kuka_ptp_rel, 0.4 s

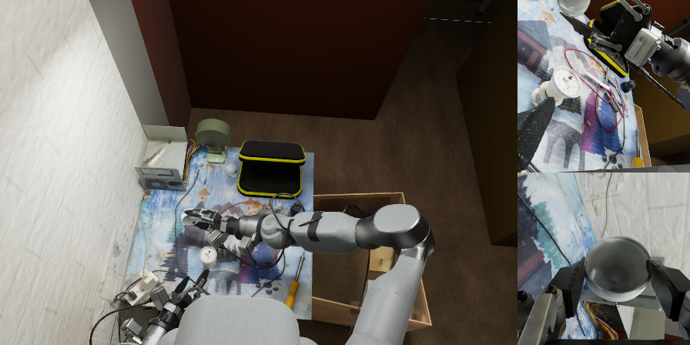R joints 22 67 -96 94 -2 2 15, 448 197 135, 25 90 -36, 23 31 92, 57. L joints 131 -71 -33 -137 -63 3 10, 275 146 163, 88 -36 -32, 4 -61 79, 99. Camera 9 -17 1295, 47 1 -88, 7 -100 2

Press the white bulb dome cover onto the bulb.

R: PTP_REL {A1 3.18, A2 -2.97, A3 -6.64, A4 5.60, A5 -28.70, A6 -12.14, A7 6.67}
R: GRIP(41.6)
L: GRIP(100.0)
